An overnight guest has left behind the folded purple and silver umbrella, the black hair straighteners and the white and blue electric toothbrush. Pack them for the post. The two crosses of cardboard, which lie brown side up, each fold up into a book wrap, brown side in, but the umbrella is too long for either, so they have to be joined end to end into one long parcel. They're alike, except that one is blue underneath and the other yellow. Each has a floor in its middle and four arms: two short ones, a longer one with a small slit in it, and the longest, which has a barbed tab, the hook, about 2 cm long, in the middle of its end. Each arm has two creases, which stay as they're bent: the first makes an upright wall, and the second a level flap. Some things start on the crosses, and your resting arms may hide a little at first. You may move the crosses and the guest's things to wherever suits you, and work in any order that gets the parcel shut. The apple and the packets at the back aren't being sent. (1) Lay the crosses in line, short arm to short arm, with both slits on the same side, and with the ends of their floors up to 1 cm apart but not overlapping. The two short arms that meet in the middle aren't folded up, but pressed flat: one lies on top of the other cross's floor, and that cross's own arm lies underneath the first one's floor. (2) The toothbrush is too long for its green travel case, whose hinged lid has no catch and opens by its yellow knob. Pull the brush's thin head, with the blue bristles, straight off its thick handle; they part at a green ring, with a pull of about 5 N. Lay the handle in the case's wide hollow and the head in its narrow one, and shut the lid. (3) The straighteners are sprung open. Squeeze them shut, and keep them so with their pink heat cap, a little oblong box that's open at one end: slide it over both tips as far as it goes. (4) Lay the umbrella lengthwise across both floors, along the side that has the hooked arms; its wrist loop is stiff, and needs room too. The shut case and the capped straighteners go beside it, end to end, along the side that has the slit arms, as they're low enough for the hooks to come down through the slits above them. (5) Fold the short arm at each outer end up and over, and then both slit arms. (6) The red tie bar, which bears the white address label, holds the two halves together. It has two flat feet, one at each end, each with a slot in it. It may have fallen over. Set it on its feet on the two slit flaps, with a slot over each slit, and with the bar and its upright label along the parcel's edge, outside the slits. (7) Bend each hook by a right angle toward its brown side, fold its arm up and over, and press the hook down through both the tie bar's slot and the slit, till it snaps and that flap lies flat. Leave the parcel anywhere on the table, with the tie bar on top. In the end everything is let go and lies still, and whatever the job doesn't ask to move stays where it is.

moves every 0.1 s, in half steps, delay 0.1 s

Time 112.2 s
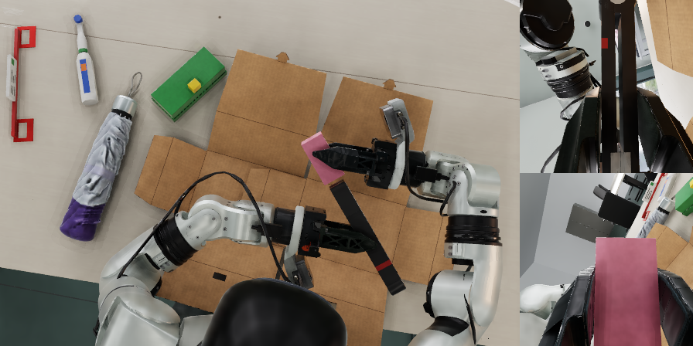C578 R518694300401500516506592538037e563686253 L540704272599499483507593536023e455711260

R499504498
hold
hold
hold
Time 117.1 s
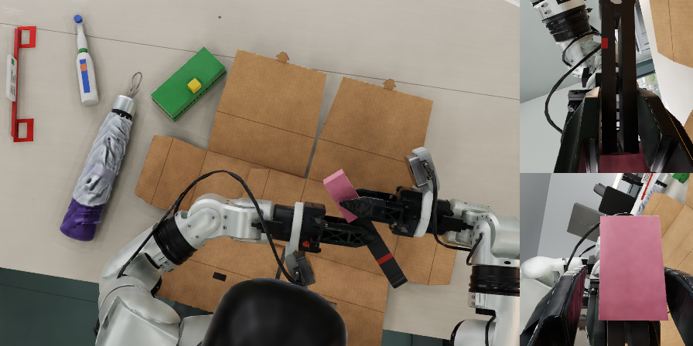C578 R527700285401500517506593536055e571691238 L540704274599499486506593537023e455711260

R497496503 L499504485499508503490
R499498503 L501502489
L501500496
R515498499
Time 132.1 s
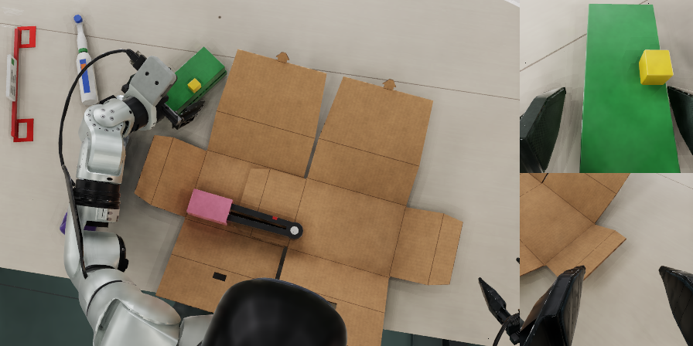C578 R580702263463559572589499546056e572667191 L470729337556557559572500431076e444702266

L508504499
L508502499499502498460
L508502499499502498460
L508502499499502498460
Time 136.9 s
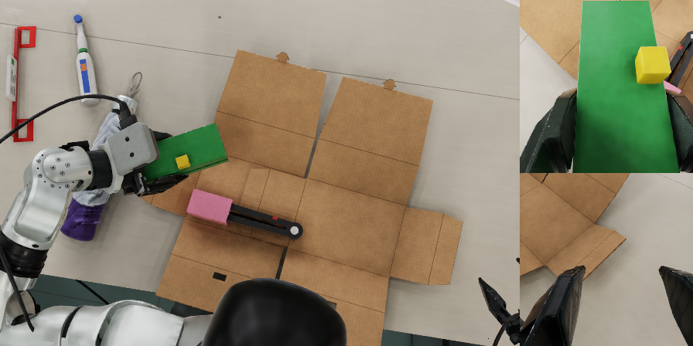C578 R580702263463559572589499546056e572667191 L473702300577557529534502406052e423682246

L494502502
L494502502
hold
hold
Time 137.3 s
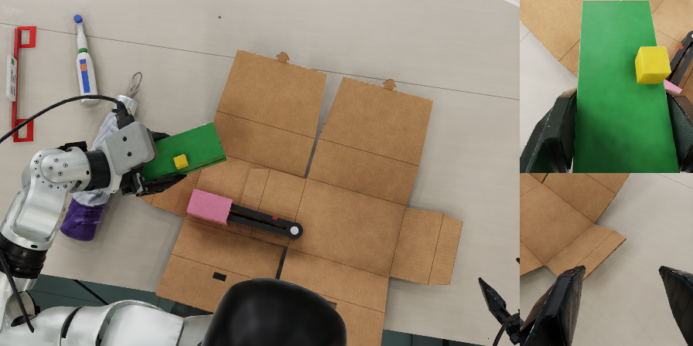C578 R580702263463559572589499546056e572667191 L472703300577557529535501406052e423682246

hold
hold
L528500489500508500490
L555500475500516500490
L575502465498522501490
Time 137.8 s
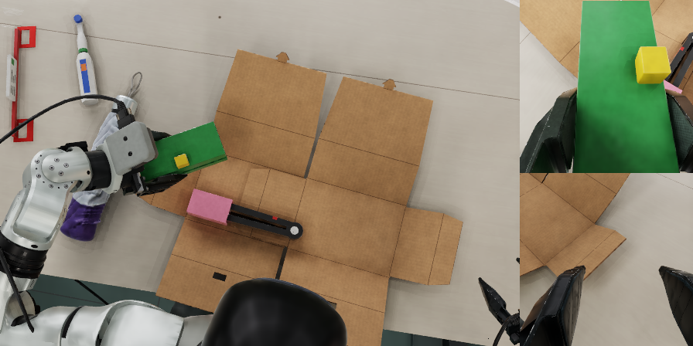C578 R580702263463559572589499546056e572667191 L474702300578556529534501406052e423682247

L578506462496524501490
L580506461496524501490
L575508460496522501490
L575510458496522501490
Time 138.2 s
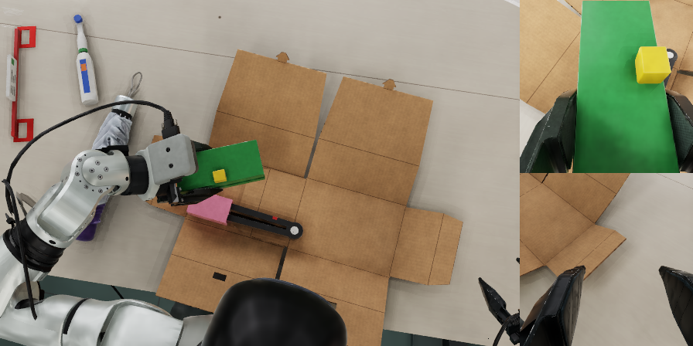C578 R580702263463559572589499546056e572667191 L487701295581556518521502402052e424681253

L575512458494522502490
L573512459494520502490
L570518458492520503490
L572522455493520504490
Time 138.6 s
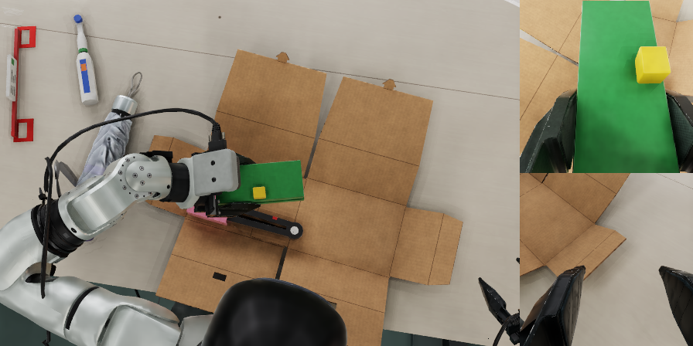C578 R580702263463559572589499546056e572667191 L501701289583555509508504400052e428681263

L570524458493520504490
L567536459492520507490
L563544462494520506490
L561544467498520507490
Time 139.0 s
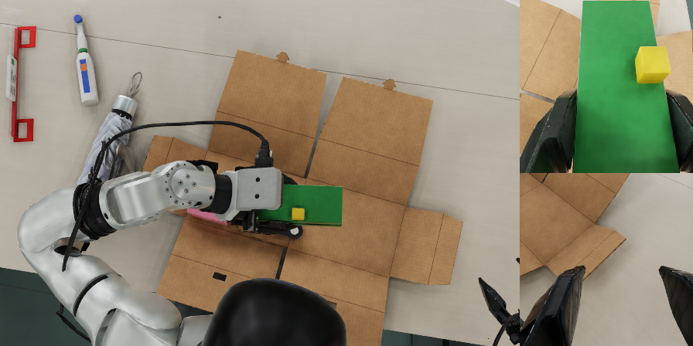C578 R580702263463559572589499546056e572667191 L514703282584554496495501400052e437685272

L559550474502518506490
L557554475502516506490
L552554479503514503490
L536536488505510503490
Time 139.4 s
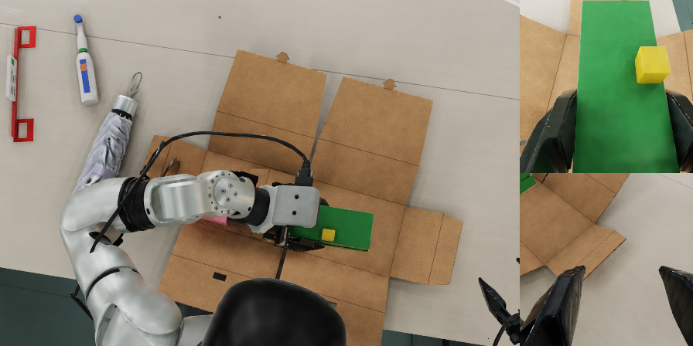C578 R580702263463559572589499546056e572667191 L525711277582556486484498401052e447692277

L528530491504510501490
L528524489504510501490
L529522486504510499490
L526518489504510499490
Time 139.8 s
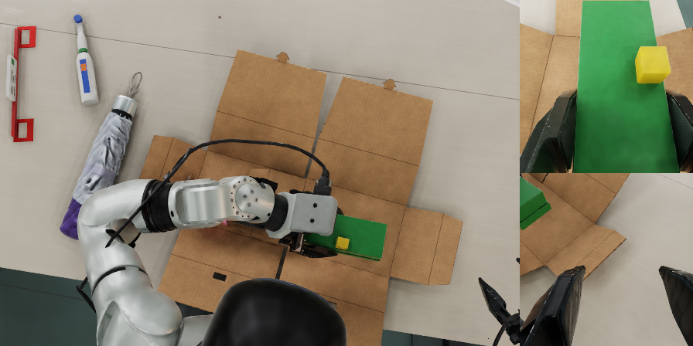C578 R580702263463559572589499546056e572667191 L530717275581557482480498402052e452695278

L520514491504508499490
L518510492504508499490
L518506492506508498490
L518506492506508498490
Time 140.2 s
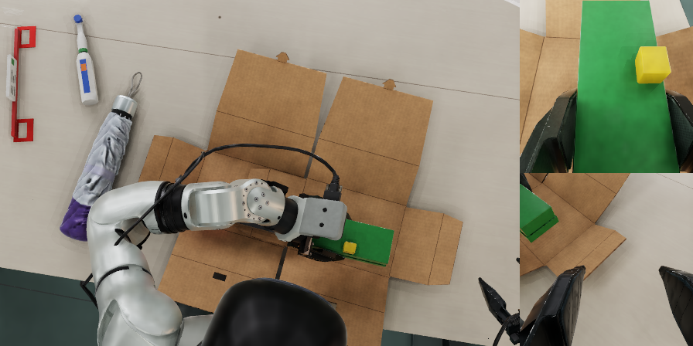C578 R580702263463559572589499546056e572667191 L532720274580557480477498403052e455696278

L518506490506508498490
L514504491504506499490
L511500494503506497490
L507496496503504497490
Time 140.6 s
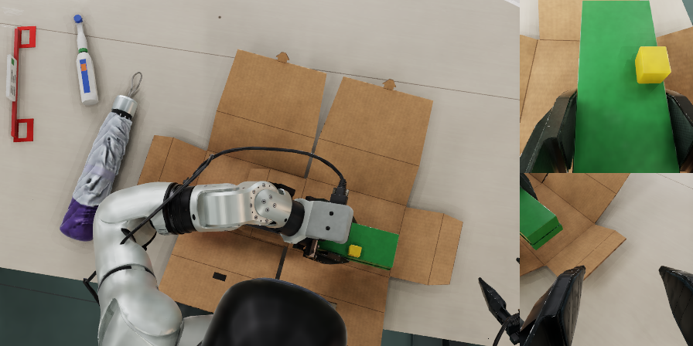C578 R580702263463559572589499546056e572667191 L534722273579557479475498403052e456697278

L507494496503504497490
L504494494
L504494494
L505494496
L503496497
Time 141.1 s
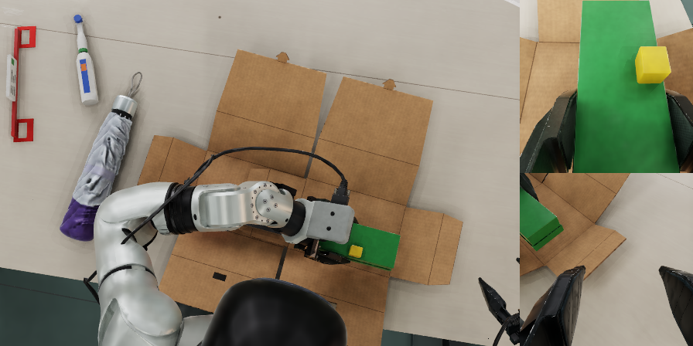C578 R580702263463559572589499546056e572667191 L535722273580557478475499403052e457697278

L503498497
hold
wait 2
L500512500
L500522500
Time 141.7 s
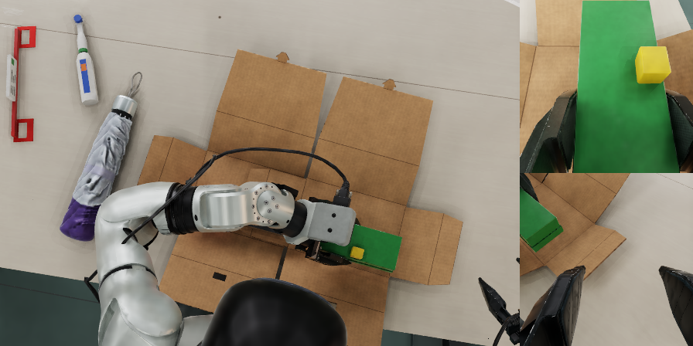C578 R580702263463559572589499546056e572667191 L535721272580556478474500404052e457697278

L501528502
L498526501500500500490
L500522500
L498518501
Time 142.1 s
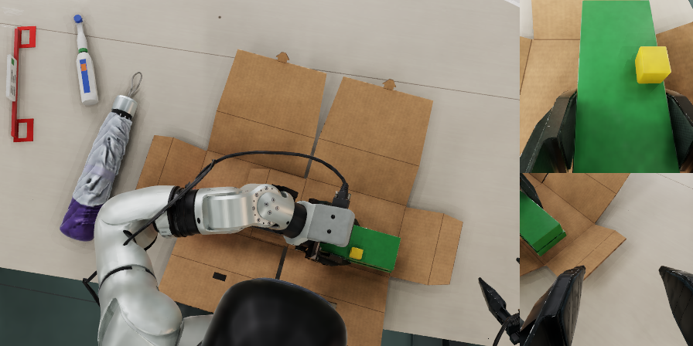C578 R580702263463559572589499546056e572667191 L536725272580556478473500404052e457698277

L498518501
L497518499
L497520499
L499512498
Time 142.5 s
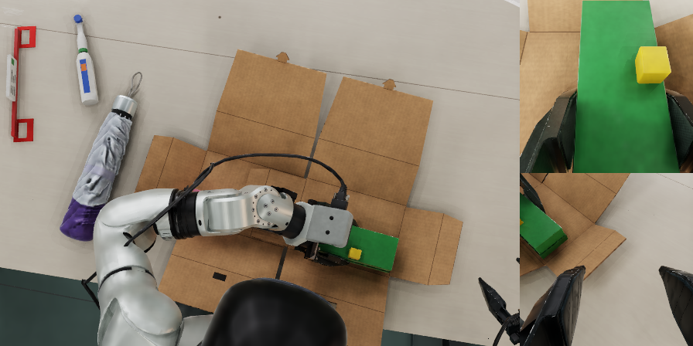C578 R580702263463559572589499546056e572667191 L535728273580556478473501404052e456699276

L499508498
L499504498500500500514
L497504499500500500509
L497504499498500501507
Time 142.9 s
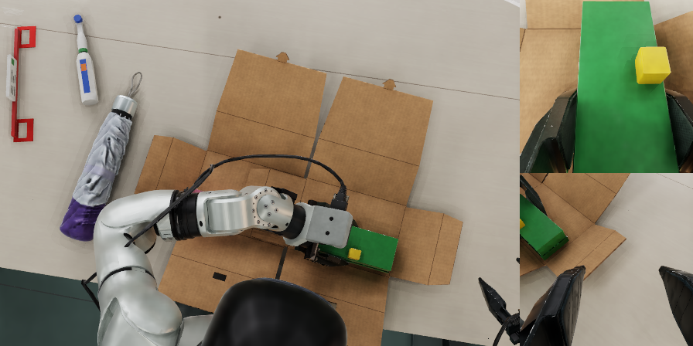C578 R580702263463559572589499546056e572667191 L536728273580556479473501404057e456699276

L497506499
L496506499
L497504499
hold
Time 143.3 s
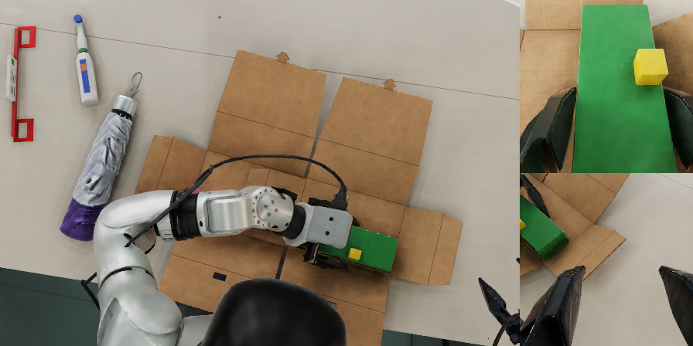C578 R580702263463559572589499546056e572667191 L536729272580556478473501404060e456699276

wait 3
L487480504
L473458509
L474444504501500504500
L485442499504502505500
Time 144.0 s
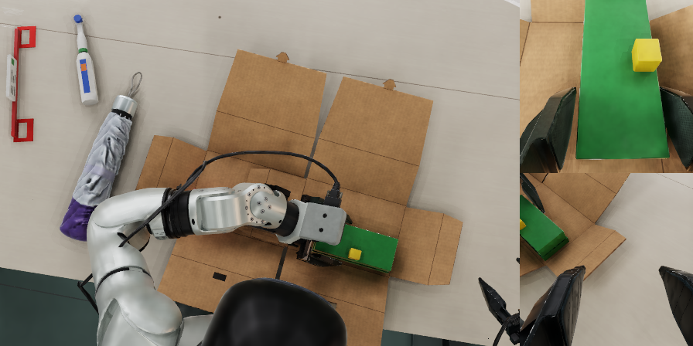C578 R580702263463559572589499546056e572667191 L532726274579557479474500403060e455698277

L499452490506500517485
L504462488506498525485
L512468479508498535478
L510474478507496540486
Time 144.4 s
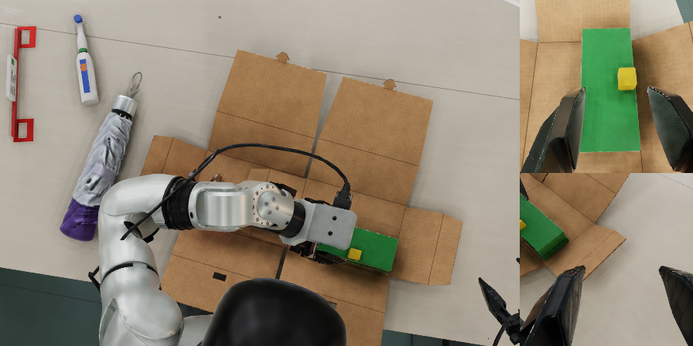C578 R580702263463559572589499546056e572667191 L533717271573565480472502404043e460694281

L502486487506496530492
L490500501502494518500
L490504509500494506500
L499500504
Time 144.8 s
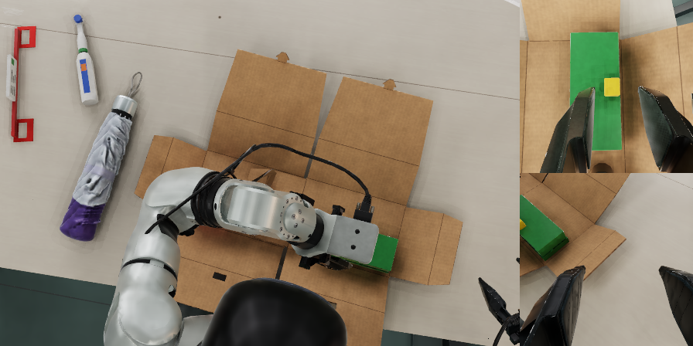C578 R580702263463559572589499546056e572667191 L533714268563576483473501404032e473692283

L504498505
L504498505
L503498503
hold
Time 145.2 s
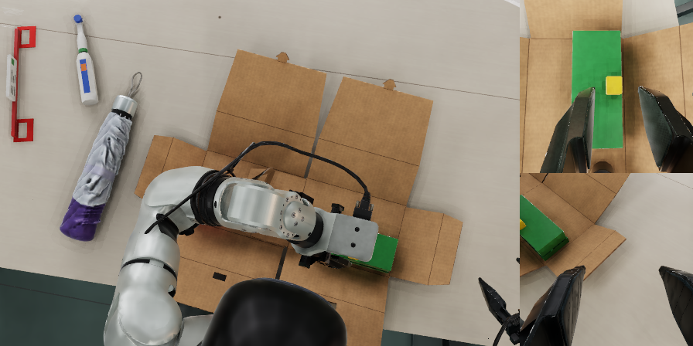C578 R580702263463559572589499546056e572667191 L534714269563576483474500404032e472691284

hold
hold
hold
L506512498
L508524497
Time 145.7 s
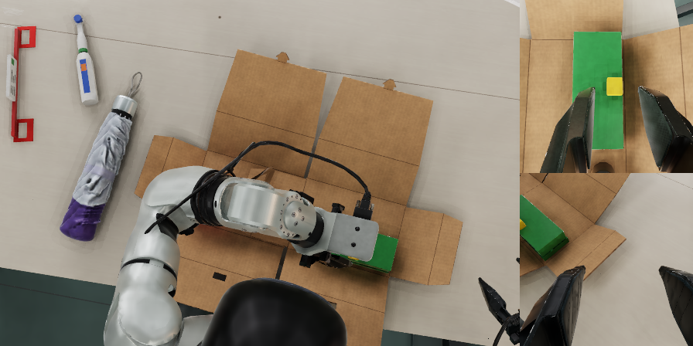C578 R580702263463559572589499546056e572667191 L534714269563576483473500404032e472691284

L510528499
L508526499
L508518497e494488506
L506516498e492486509
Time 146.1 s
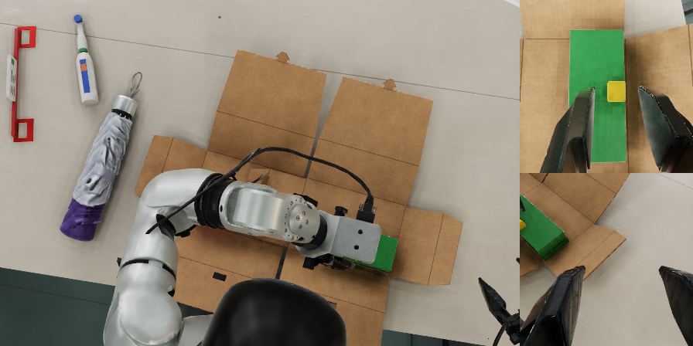C578 R580702263463559572589499546056e572667191 L535718269563576484474501404032e472692283

L504516494
L508516491
L507516496
L506512498
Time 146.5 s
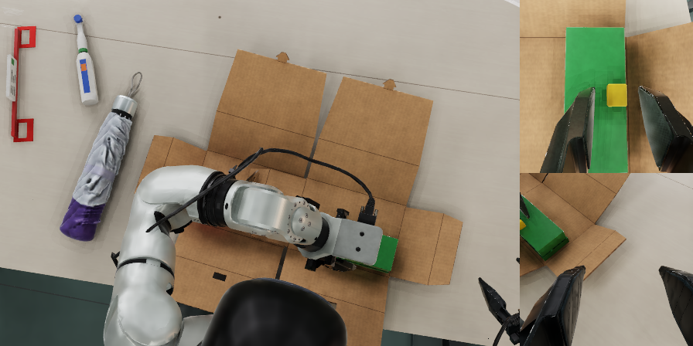C578 R580702263463559572589499546056e572667191 L536721268562576483474500404032e471690284

L504508499500500500476e499494504
L501504497500500500476e499492504
L499502496498500501487
L499504496498498501495
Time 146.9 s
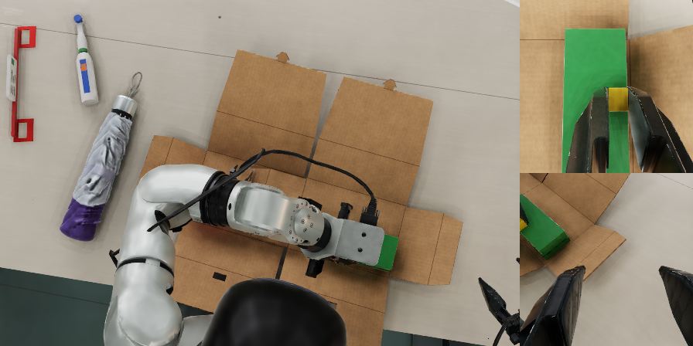C578 R580702263463559572589499546056e572667191 L537722269563576484474501404014e471690285

L499504496499500503495
L497502499499500503495
L497502499
L497502499
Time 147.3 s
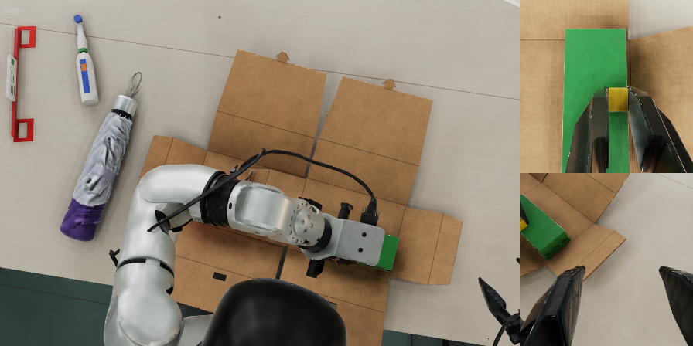C578 R580702263463559572589499546056e572667191 L537722269563576484474501403014e471690285

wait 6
L498498501487500504490
L499492504473500509490
L500490506461500511490
L501488508459500511490
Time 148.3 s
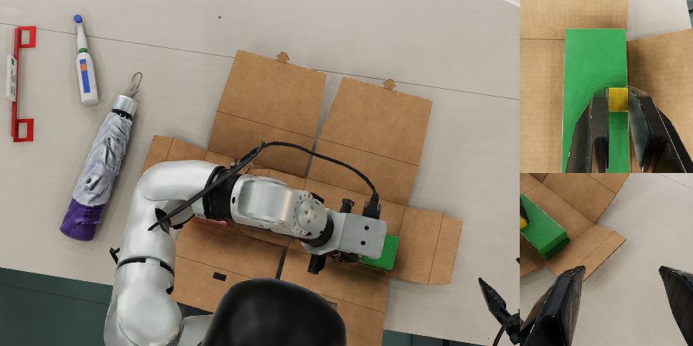C578 R580702263463559572589499546056e572667191 L537721269561576477474492404014e471688285

L501490510459500509490
L501490510459500511490
L502492512461498511490
L502494512461498511490
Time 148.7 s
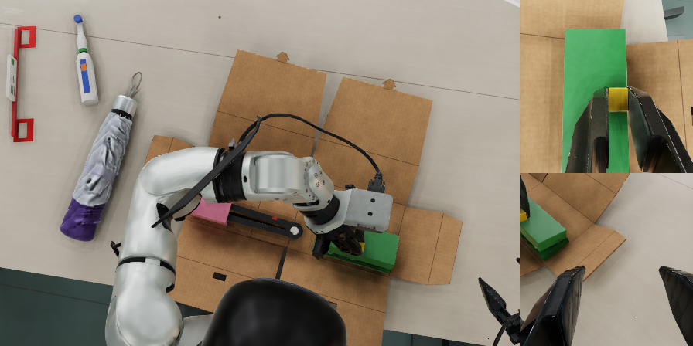C578 R580702263463559572589499546056e572667191 L537719270556572458475467409014e473684287

L502494514461498511490
L503496516461500511490
L504496518463500510490
L504496520465500509490
